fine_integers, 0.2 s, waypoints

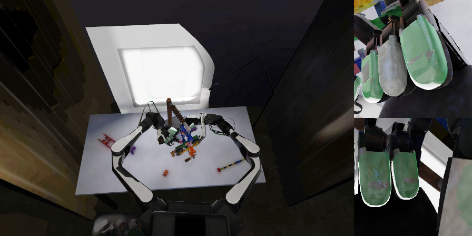R 464 28 183, -44 88 15, -76 -46 46, 17, tips 45 98 72, 49 54 77, 24 79 11, 36 79 -5, 51 78 -21. L 402 42 184, -18 -97 -15, 0 15 -99, 16, tips 21 -97 66, 22 -53 68, 16 -78 7, 32 -76 -5, 50 -74 -17. Camera -192 45 1306, 56 2 -83, 3 -100 0
46351,2821,18326,-12499,12757,19824,1748,4491,9787,7210,4916,5398,7684,2429,7890,1074,3607,7906,-548,5076,7768,-2072,40198,4217,18383,-1773,-22762,19557,1557,2138,-9680,6617,2180,-5290,6849,1593,-7756,705,3238,-7641,-523,4955,-7434,-1747

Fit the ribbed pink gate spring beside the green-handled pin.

46337,2819,18318,-12498,12770,19798,0,4489,9809,7217,4917,5371,7695,2428,7890,1074,3610,7906,-545,5076,7768,-2072,40757,4147,18243,-1274,-22968,19729,0,2140,-9693,6619,2181,-5281,6852,1593,-7756,704,3237,-7641,-524,4955,-7435,-1747
